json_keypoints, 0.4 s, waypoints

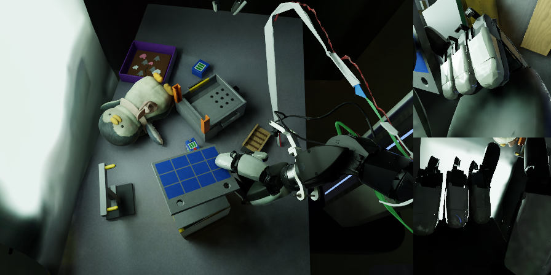R 418 -301 168, 8 77 -63, -96 -11 -26, 35, tips 41 102 69, 45 43 74, 24 75 5, 38 73 -10, 51 70 -25. L 439 182 174, 100 5 6, 5 13 -99, 9, tips 35 -86 72, 37 -51 74, 22 -73 12, 37 -72 -1, 51 -71 -14. Camera 461 380 678, 1 -46 -89, -100 -2 0
{"right": {"points": [409.0, -393.6, 243.5, 444.5, -297.6, 175.2, 392.1, -303.7, 161.1], "thumb": [41.0, 102.3, 69.0], "index": [45.2, 42.8, 74.4], "middle": [24.1, 75.0, 4.9], "ring": [38.1, 72.6, -9.8], "little": [50.8, 69.5, -25.3]}, "left": {"points": [319.4, 175.6, 166.3, 439.8, 183.5, 159.5, 438.3, 179.6, 187.8], "thumb": [35.3, -86.3, 71.5], "index": [37.3, -51.4, 73.8], "middle": [21.9, -72.9, 12.2], "ring": [37.0, -72.0, -0.6], "little": [51.4, -70.6, -13.7]}}

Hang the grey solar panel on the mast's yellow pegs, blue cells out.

{"right": {"points": [409.3, -393.6, 243.6, 447.7, -297.3, 176.1, 389.4, -304.1, 160.5], "thumb": [41.0, 101.8, 69.0], "index": [45.2, 43.3, 74.3]}, "left": {"points": [357.0, 236.6, 172.9, 473.8, 214.8, 192.7, 467.6, 206.5, 209.9], "thumb": [35.3, -86.4, 71.6], "index": [37.3, -51.3, 73.8]}}
